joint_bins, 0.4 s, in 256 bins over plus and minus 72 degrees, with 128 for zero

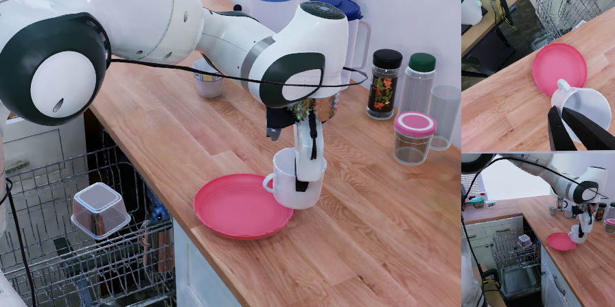R joints -8 5 -1 -115 5 124 -96, 581 -73 107, 4 8 -100, 76 64 8, 6. Camera -201 -610 798, 62 56 -55, 67 -74 0

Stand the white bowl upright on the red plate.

131 119 132 117 128 131 136 2
